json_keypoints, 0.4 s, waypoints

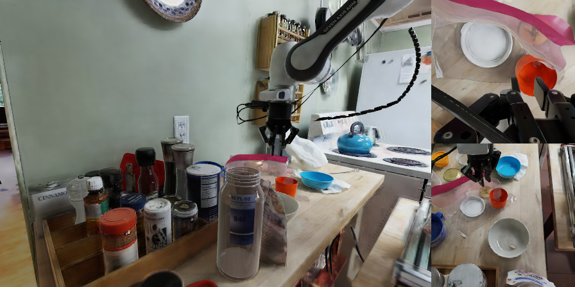R 440 146 148, -3 5 -100, -67 -75 -2, 24. Camera 64 763 315, 73 -65 -20, -67 -75 2
{"arm": {"points": [443.3, 140.3, 268.0, 454.6, 162.0, 148.5, 425.7, 129.5, 147.8]}}

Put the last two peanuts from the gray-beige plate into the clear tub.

{"arm": {"points": [355.6, 274.1, 247.6, 358.8, 301.6, 128.8, 342.5, 261.1, 127.1]}}
